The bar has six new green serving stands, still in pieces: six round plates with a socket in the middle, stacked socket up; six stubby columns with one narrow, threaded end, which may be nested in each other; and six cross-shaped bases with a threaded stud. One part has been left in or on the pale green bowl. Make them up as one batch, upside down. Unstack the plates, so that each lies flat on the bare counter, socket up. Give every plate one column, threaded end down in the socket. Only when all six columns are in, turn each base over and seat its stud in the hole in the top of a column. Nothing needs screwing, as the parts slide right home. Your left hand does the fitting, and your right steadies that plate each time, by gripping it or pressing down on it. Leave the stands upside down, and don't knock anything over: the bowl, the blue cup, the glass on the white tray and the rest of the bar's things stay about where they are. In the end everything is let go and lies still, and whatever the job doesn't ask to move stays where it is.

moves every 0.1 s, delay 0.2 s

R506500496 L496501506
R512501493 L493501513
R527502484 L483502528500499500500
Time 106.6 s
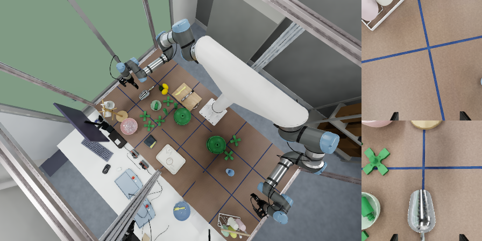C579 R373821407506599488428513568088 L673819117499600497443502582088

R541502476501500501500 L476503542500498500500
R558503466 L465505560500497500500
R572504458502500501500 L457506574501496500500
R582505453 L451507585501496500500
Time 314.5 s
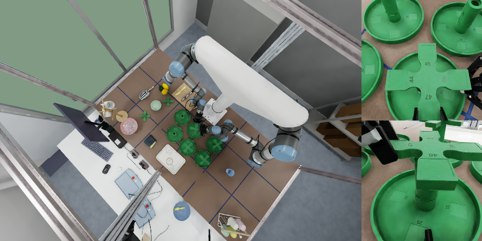C579 R548875304483566427403501524000 L555851286465593509523499597033

R499502502 L501504499
R499502502 L501502499
R499502502 L501502499
R499502502 L501501499
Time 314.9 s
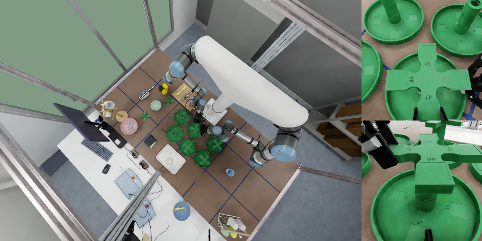C579 R548875304483566427403501524000 L555852286463592510524499597033

R499502502 L501501499
R499502502
R499502502
R499502502
R499502502
R499502502
R499502502
R499502502 L500500500500500500520
R499502502 L500500500500500500520
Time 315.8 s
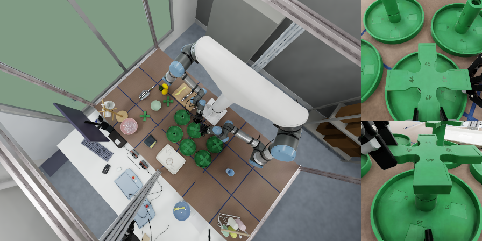C579 R548875304483566427403501524000 L555852285463593510523499597033

R499502502 L502492500500500499520
R499502502 L503484499500500499520
R500494504 L498467503507498498540
R501487507 L492453507513496497536
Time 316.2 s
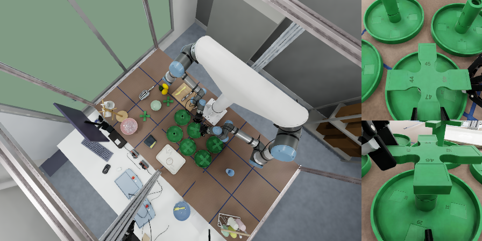C579 R548875304483566427403501524000 L556851285464593510523499597052

R497473516502501500540 L474442517527491493536
R494460522502502499540 L459434526539488490535
R474460536506507496540 L446430532549485487522
R455464548510511493540 L438427536555483485507
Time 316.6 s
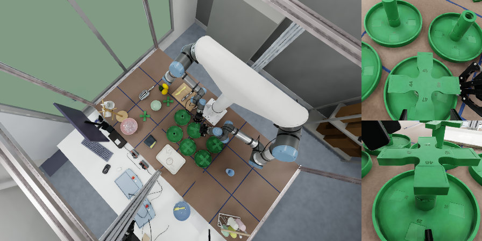C579 R547870307483568428403501524007 L551839289467591526516479596085

R437471558514516490540 L434424537558483484500
R426476565516518488540 L433423537560483483500
R419478568518520487540 L433422537560483483500
R416479570518521487540 L435425535559484484500
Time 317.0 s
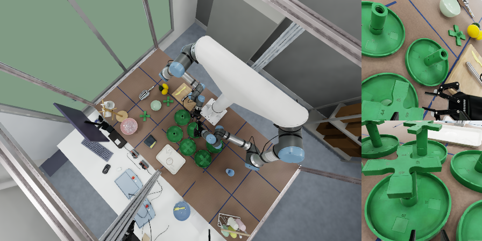C579 R537863318481574436406504533040 L536824298471577557499440580088

R436484553514516490536 L452442526546488487500
R435484554514516490521 L450441526547488487500
R434484555515517489509 L446437529550487486500
R427483561516519488508 L445439532549487486500
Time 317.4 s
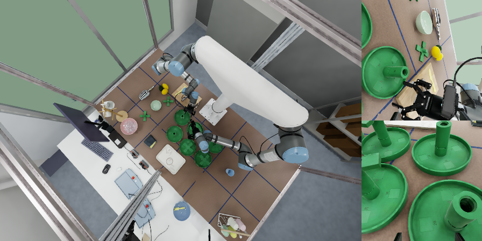C579 R519859333480584450413508548080 L522808306469549581482413546088

R421481566518520487500 L445441536548487487500
R418480569518521487500 L454454536537490490500
R417479570519521486500 L466468537526494493500
R417479571519521486500 L478481527515497496500
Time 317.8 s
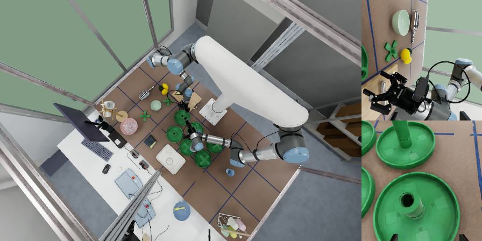C579 R501855348482592465422509562088 L509795314463519591469405507088

R417479571519521486500 L487490518508499498500
R418480571519522486500 L493494511504500499500
R418480571518522486500 L497497506
R428497563516519487500 L498498504
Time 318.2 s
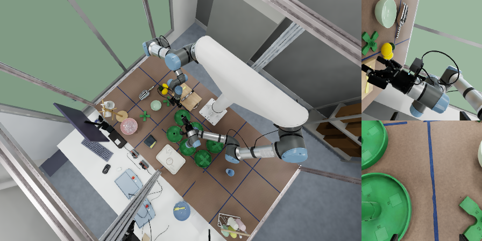C579 R480851365489598483435506576088 L504791319461510592465406495088

R438513555514516489500 L499498502
R458524539510512492500 L500498502
R473530525506507495500 L500499501
R485524515503504497500
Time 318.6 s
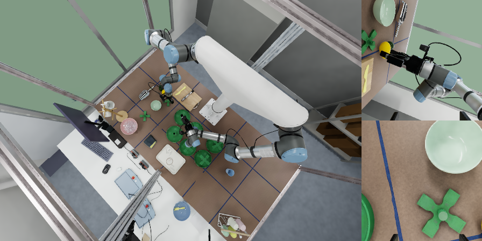C579 R464851379497600497448501585088 L503791320461509592465407494088

R493516507
R497509503
R499504501
hold
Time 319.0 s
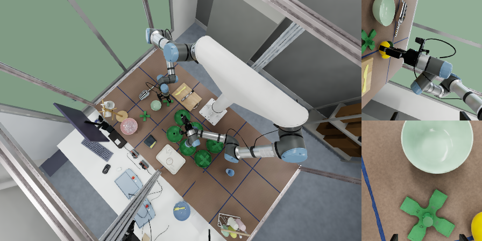C579 R460856383500600499451500587088 L503791320461509592465407494088

hold
hold
hold
R500507500500500500460
R500515500500500500460
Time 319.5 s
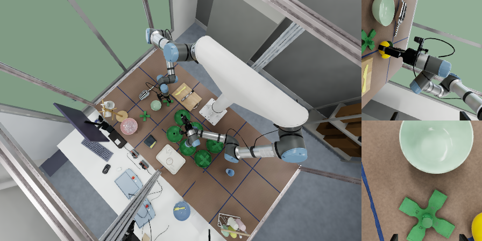C579 R460857383500600499451501587088 L503790321461509592465406494088

R500528500500500500460
R499539500
R499542500500500501473
R499543500500500501489
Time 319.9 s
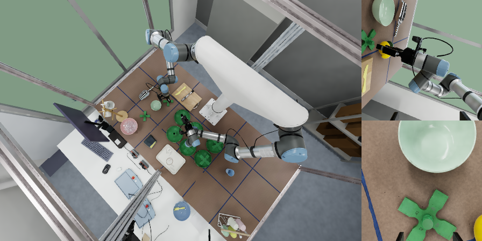C579 R460861383500600500451501587057 L503790321461509592465406494088

R499534500
R499527500
R499517500
R499510500
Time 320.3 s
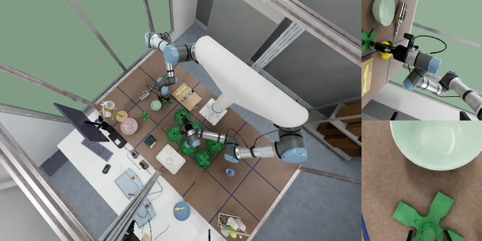C579 R460871383500600500451500587046 L503790320461509592465407494088

R499505500500500500460
R499502500500500500460
R499501500500500500460
R500500500
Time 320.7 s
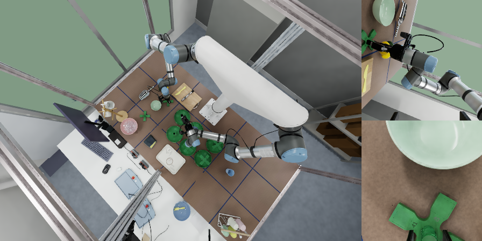C579 R460873383500600500451500587039 L503791320461509592465407494088

R500492500500500500468
R500484500500500500476
R502468497497500500476
R503453495495501499476
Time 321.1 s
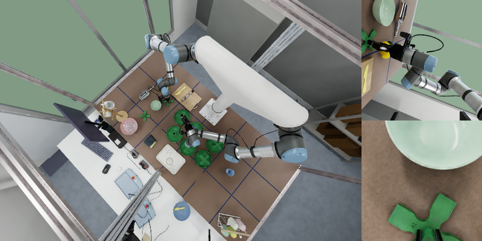C579 R460872383500600499451500587024 L503791320461509592465407494088

R511438483483503496490
R518427472472504493490
R526418459459506490490
R531412451450507489490
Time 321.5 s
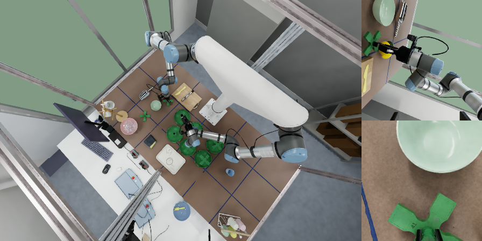C579 R461862380501600491452508587024 L503791320461509592465407494088

R534407446445508487490
R537404444442508486490
R537401443441509485490
R536401444440509485490
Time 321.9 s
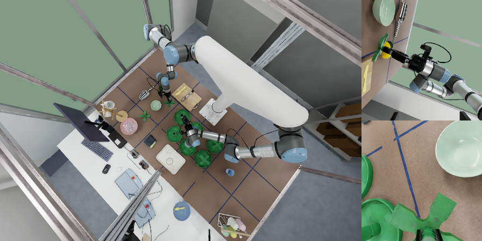C579 R470839365508583445460553575024 L503791320461509592465407494088

R535401445440509484490
R533401446440509484490
R531408448444509485490
R528415450448509486490
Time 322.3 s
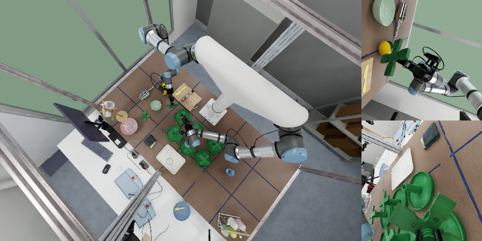C579 R479815351512544411471587540024 L503791320461509592465407494088

R521437455461507489490
R515457459473506492490
R509475470484504495490
R505486480491502497490
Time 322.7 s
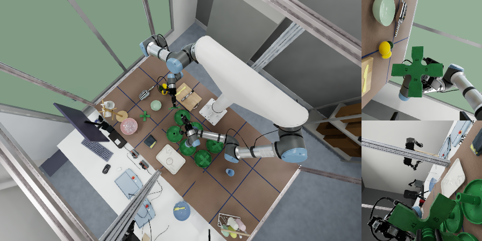C579 R485799340509511401481598509024 L503791320461509592465407494088

R502492488496501499490
R500496494
R500498497
hold
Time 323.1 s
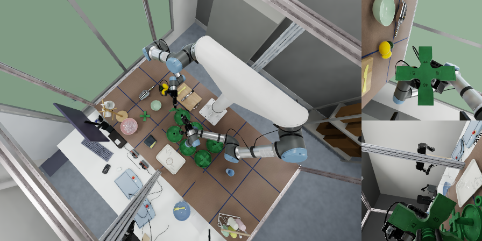C579 R486796335507504400483599502024 L503791320461509592465407494088

hold
hold
hold
hold
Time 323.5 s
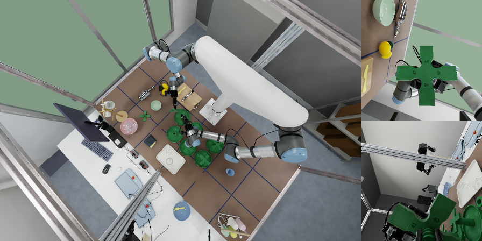C579 R486796335507504400483599502024 L503791320461509592465407494088

L496501507500499501466
L492502515500499501466
L487504525501499501466
L484505535
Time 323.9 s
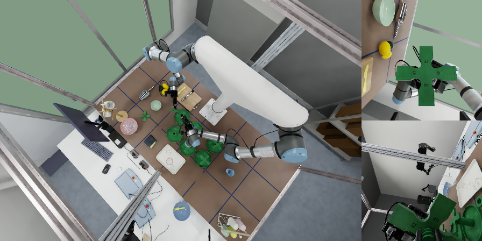C579 R486796335508504400483599502024 L502791321461509591466406494081

L483505537501500501481
L484504538500500501495
L487503531
L490502525
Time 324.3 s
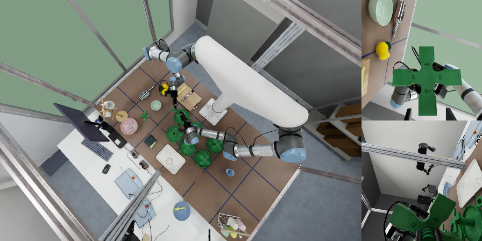C579 R486796335508504400483599503024 L499792329460508591466406493054

L494501517
L497501511
L498500507500500500460
L499500504500500500460
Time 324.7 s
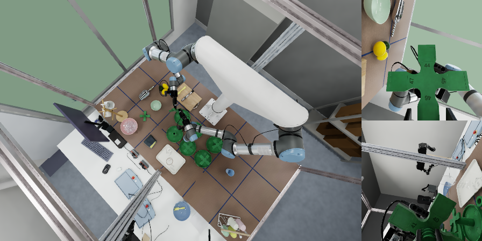C579 R486796335508504400483599502024 L497792333460508591466406494054

L500500503501500500460
L500500502
L500500501501500500460
L501500501500500500468
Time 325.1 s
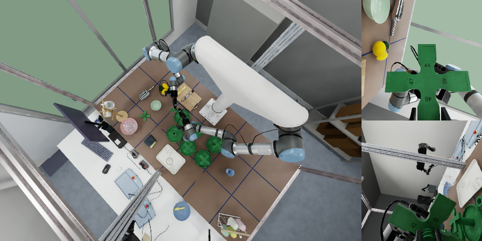C579 R486796335507504400483599502024 L496792334460508591467406493033

R500500500500500500524 L501500501500500500468
R500500500500500500524 L501500501500500500468
R500500500500500500524
R501500500500500500524
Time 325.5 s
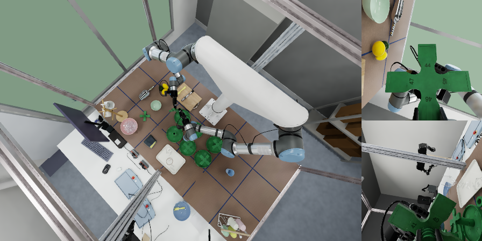C579 R486796335507504400483599502024 L496792334460508591466406493033

R500500508500500500519 L501501490
R499499516 L502501480
R495505525502502496460 L500508468491497502490
R492512532505504491460 L499516457483494505490
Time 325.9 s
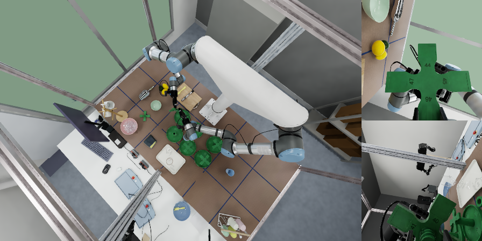C579 R486796336507504400483599502048 L497792335460507591467406493033

R486532509513511478460 L496528446467491509490
R482551483519516467490 L493537437453489512490
R478567459525521457466 L492545429441492512490
R475577442529525451483 L493549423433496510490
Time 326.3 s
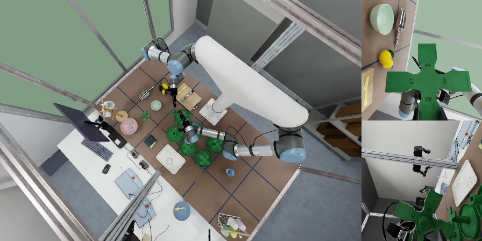C579 R484800341503510401495599509018 L495796325454520587472404508033

R474584433531527447492 L495552420428505506490
R472589428533529444492 L496554416425513501490
R471592424535530442500 L497556414424523495490
R469595422536531440500 L498556412424531488490
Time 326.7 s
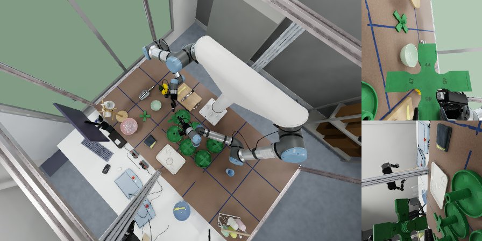C579 R479820326493535407540587530000 L492808308448559563479421557033

R469595421537532439500 L500556411427540480490
R469592423537532440500 L500553412432547473490
R472589426534530444500 L502553419441548469490
R475586429532528448500 L503555426450547466490
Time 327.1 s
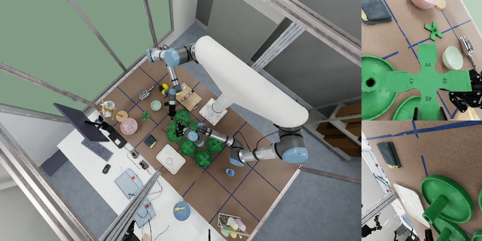C579 R472843307497563423582546534000 L489821290467589530492465593033

R483581441524521461500 L504551444465536472490
R490575452517515473500 L505546462478524480490
R495560467510509484500 L504534478489514488490
R498546478506505491500 L503526490495507493490
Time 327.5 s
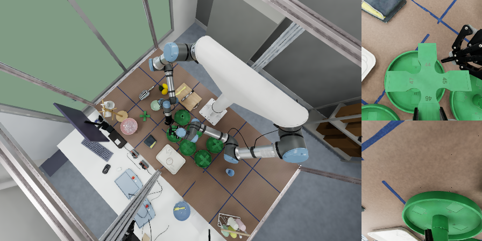C579 R468861293508577437597509524000 L489833277493600505517496598033

R500530487503502495500 L502516495498503497490
R500518493 L501509498
R501509496 L500504499
R501505498
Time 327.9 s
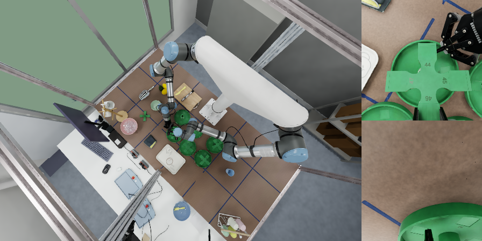C579 R467872288512579440598501520000 L490839274498600501523499597033

R501502499
hold
hold
hold
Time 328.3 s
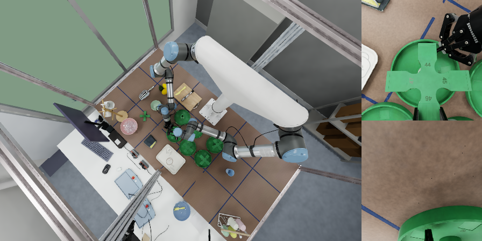C579 R467873288512579440598500520000 L490839274498600501523500597033

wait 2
R500502500
R500504500
R500505500 L499501500
R500506500 L498503500
R500505500 L498504500
R500504500 L499506500
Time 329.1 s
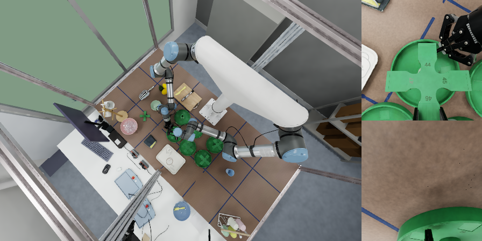C579 R467874288513579440598500520000 L490839274498600501523500597033

R500504500 L499506500
R500503500 L500507501
R500503500 L499507501
R499503500 L498507502
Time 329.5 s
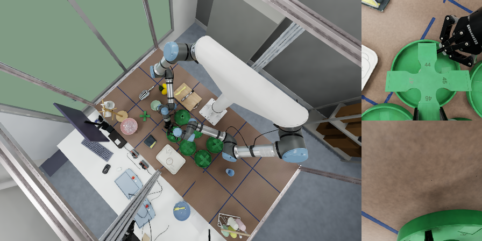C579 R467875288513579440598500520000 L489840274498600501523500597033

R499502500 L496506502
R499502499 L495505502
R500502500 L497506502500500501490
L499507501500500503490
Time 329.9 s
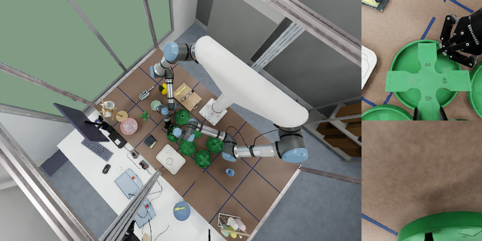C579 R467875288513579440598500520000 L489842274498600501523500597033

L502509501501500507490
L504512499502500510490
L507515498503500514490
L508517498504500516490
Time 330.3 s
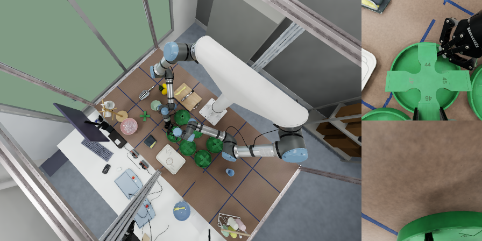C579 R467875288513579440598500520000 L488843275493600502523500597033

L508519498504500518490
L509521499505500519490
L507520499504500516490
L506518499503500513490
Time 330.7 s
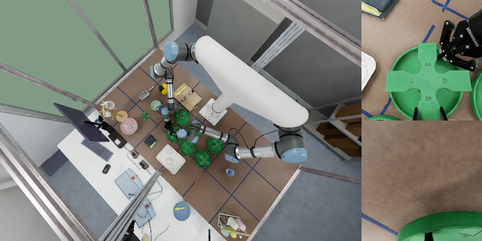C579 R467875288513579440598500520000 L490847274479598505524500597033

L505515500502500509490
L504512500501500505490
L503509500
L502506500
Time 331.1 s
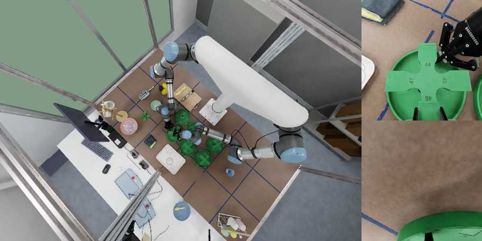C579 R467875288513579440598500520000 L491850274471595507524500597033

L502504500
L502504499
L502504499
L502503499
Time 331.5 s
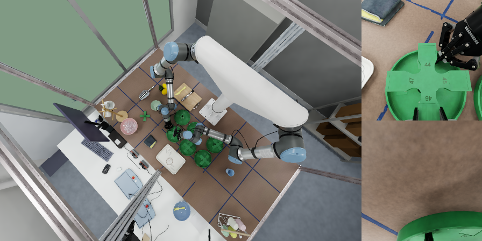C579 R467875288513579440598500520000 L491851274469595508524500597033

L501503499
L501501500
hold
hold
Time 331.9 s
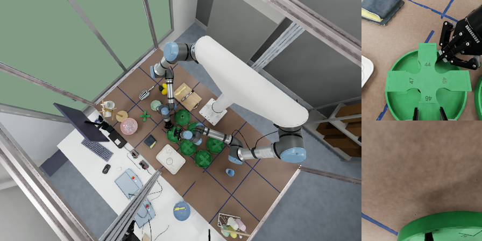C579 R467875288513579440598500520000 L491852274470595507524500597033

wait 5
L500500500500500500520
L500500500500500500520
L501494500500500500520
L502488500500500500520
R499495503 L504475502502500500540
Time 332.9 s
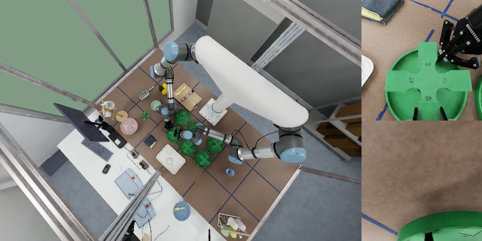C579 R467875288513579440598500520000 L492852274470595507523500597044

R499487505 L504463504504500500536
R495473510501500501500 L506451513511500499536
R491459515501499502500 L508442522518500498535
R470458524506497508500 L509435533526501497522
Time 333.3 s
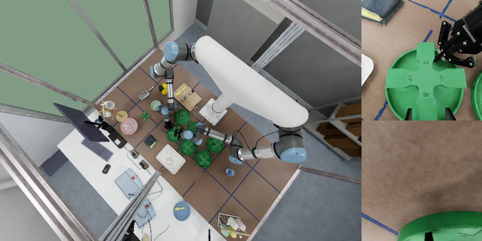C579 R467873289512579440598500520000 L493845275471595511523496597074

R451461533511495514500 L510430541531501496507
R432467540517493518540 L510427547535501495500
R419471545520492520540 L511425550537502495500
R412474549523491519540 L510423552537502495500
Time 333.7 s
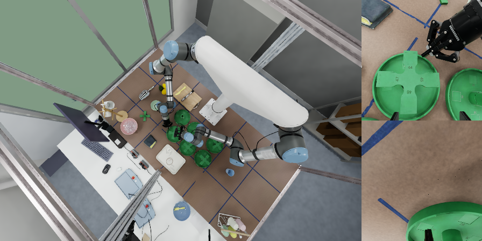C579 R457864295506584447597508524000 L496831284475591534523472593088

R409475551524491517540 L510421553538502495500
R407476552524491514540 L511422552538502495500
R407476552524492511540 L511422551538502495500
R407476552523492507540 L512422551538502495500
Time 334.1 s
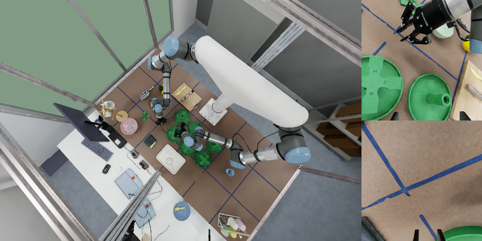C579 R435858307496593465593517534040 L498813297479577561521443579088

R407476551523493505540 L513423550538503494500
R407476550521494501536 L514424549537503494500
R407476550521494499521 L515426548536503494500
R409480550518495496509 L513437547532503495500
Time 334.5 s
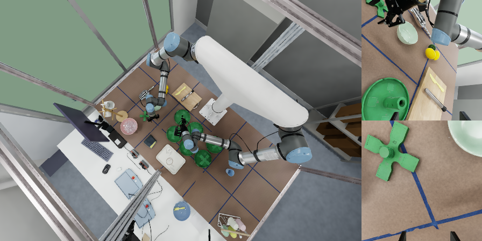C579 R413853320493598483590514542079 L501796310483555582518420557088

R411484549517496494508 L510447548528503496500
R430502539512497494500 L508463545521502497500
R448519529509498495500 L505477540514502498500
R468526518505499496500 L502487528508501500500
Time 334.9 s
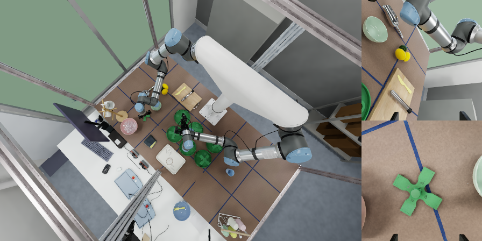C579 R394849330496600496588505547088 L503784319486537592515409539088

R482527510503500498500 L500492518504501500500
R491520504 L499495510
R496512502 L499495506
R499507500 L499496503
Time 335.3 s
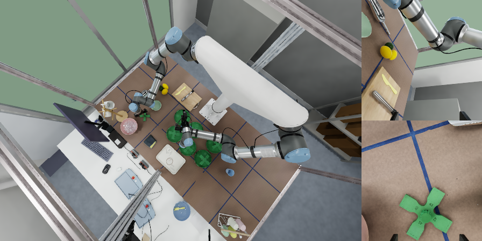C579 R386856335499600500588501547088 L504782325487531594514407533088

R500503500 L499495502
L499496502
L500497501
L500498500
